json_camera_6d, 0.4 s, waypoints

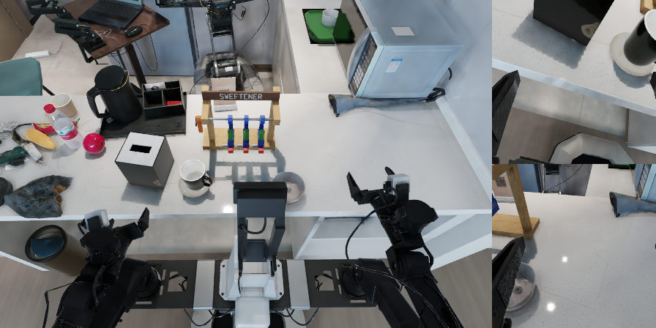R 327 27 743, -16 -77 62, 99 -13 9, 101. L -327 148 770, -8 -52 85, 94 -33 -11, 101. Camera 904, 1 -55 -84
{"right": {"position": [0.327, 0.027, 0.743], "rotation": [-0.004, -0.624, -0.781, 0.988, -0.126, 0.095], "gripper": 0.101}, "left": {"position": [-0.327, 0.148, 0.770], "rotation": [-0.339, -0.789, -0.512, 0.937, -0.330, -0.112], "gripper": 0.101}}

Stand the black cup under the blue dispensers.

{"right": {"position": [0.302, -0.032, 0.763], "rotation": [-0.016, -0.637, -0.770, 0.967, -0.206, 0.151], "gripper": 0.097}, "left": {"position": [-0.329, 0.133, 0.772], "rotation": [-0.431, -0.824, -0.368, 0.893, -0.447, -0.047], "gripper": 0.101}}
